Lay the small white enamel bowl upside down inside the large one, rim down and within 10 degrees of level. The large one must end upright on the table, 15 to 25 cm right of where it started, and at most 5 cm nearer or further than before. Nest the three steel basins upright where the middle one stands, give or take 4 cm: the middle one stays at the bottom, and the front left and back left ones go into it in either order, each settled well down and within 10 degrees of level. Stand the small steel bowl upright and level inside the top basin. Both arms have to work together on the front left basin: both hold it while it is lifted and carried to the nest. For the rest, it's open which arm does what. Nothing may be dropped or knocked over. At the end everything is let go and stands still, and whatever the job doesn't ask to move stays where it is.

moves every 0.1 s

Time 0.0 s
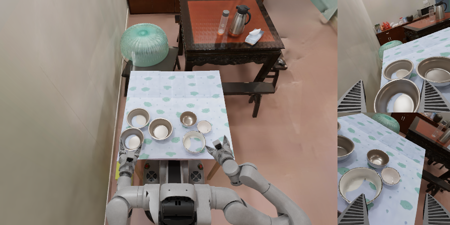C558 R571788376497566575587465535119e629752265 L440794380499535594594532489119e440756215

R502506509498501504492
R504512519495503507491
R510520539491506514470e508487521
R512528553488507520476e509484530
R516531558487508521468
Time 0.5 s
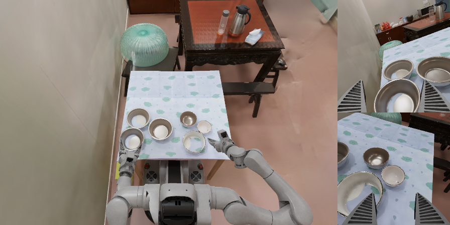C558 R574801391484576564595493531076e632748274 L440794380499535594594532489119e440756215

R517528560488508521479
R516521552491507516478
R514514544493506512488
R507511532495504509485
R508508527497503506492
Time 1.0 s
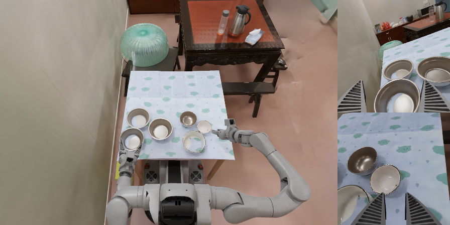C558 R580817407470581551595523520039e634740290 L440794380499535594594532489119e440756215

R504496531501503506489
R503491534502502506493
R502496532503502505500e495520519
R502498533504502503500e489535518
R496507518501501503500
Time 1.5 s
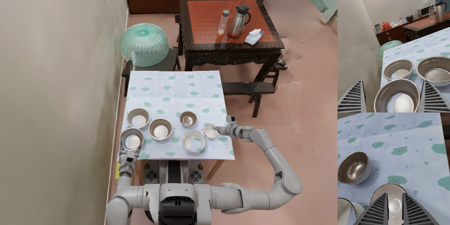C558 R581823417466579551594530516030e631749297 L440794380499535594594532489119e440756215

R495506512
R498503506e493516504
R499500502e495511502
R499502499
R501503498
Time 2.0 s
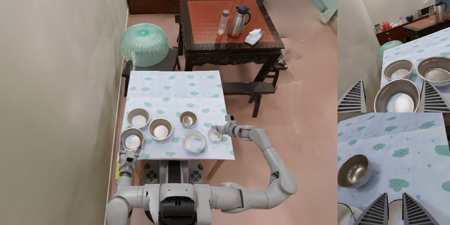C558 R580824419465578552594531516030e629755299 L440794380499535594594532489119e440756215

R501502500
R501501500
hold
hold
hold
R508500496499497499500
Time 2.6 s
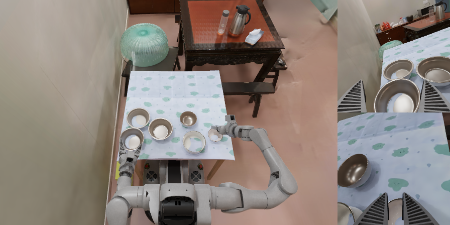C558 R581825419465579551594531517030e629755299 L440794380499535594594532489119e440756215

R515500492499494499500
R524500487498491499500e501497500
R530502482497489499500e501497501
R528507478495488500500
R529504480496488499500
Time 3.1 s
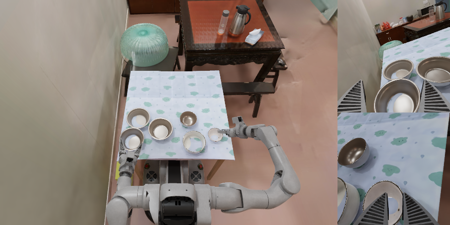C558 R593827410457581539589531533030e630752300 L440794380499535594594532489119e440756215

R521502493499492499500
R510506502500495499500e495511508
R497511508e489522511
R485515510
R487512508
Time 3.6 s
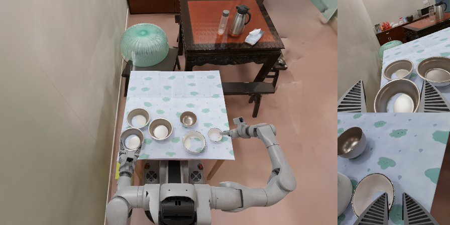C558 R596833411456583535587530538030e628755303 L440794380499535594594532489119e440756215

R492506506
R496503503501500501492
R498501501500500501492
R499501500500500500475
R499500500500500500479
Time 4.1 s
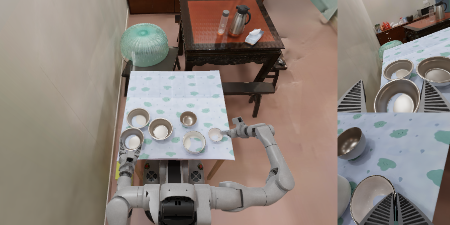C558 R595834412456582536587530538004e627757304 L440794380499535594594532489119e440756215

hold
Re497505501
Re497505501
R497502498
hold
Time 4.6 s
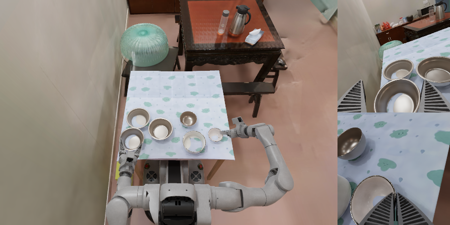C558 R594834412456582536587531538004e627758304 L440794380499535594594532489119e440756215

hold
hold
hold
R500489500 L504499500501502498500
R500479500 L508499500501505496500
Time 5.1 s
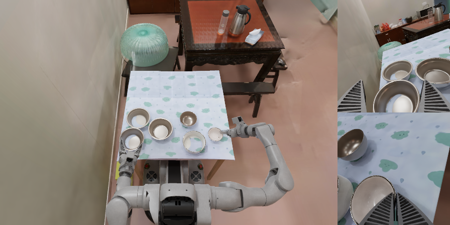C558 R594831412455582536587531538004e627758305 L441793380502535594595530487119e439756215

R489467495497501505497 L518499499503511491500
R479458492495502509497 L526497499505515486500
R463461489492503515497 L528497499506517484500
R452473483489504519497 L529496499506519484500
R448479483489505521497e495506506 L531495500506519484500
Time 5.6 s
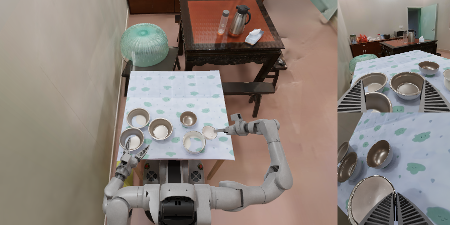C558 R576815405437573527578557528004e625758309 L455792378537522590592506461119e435759217

R449483483489505521497e500501500 L531495501506519484500
R454485483488505520497 L531495501507519484500
R452483484488505520497 L530495501507519484500
R445485478486505522497 L530494500506520483500
R443488476485506523497e503507479 L530494501506520483500
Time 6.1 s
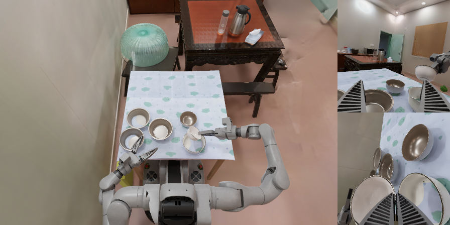C558 R547804395414547520549587506004e624762306 L472790377569497572571485431119e425773233

R442488477485506524497e503507475 L530494502507519484500
R444487478485506523497 L529494502507519484500e476525551
R443487477485506523497 L526494502507517485500e475520552
R442487476485506523497 L523497501506516487500
R450490478487505520497 L518497502505513489500
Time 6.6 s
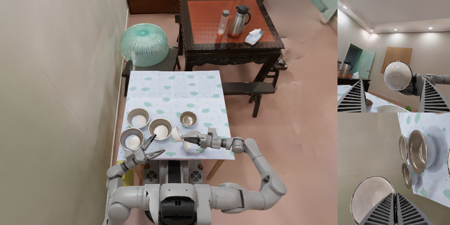C558 R517795384403512522508598480004e622769295 L487787375584469545540477411119e417785256

R458492482490504516497 L514496503504510491500e489510540
R472494489493503511497 L509496503503507494500e485501529
R482496493495502508497 L504500502502504498500
R492498498498501504497
R498499500 Le495498504
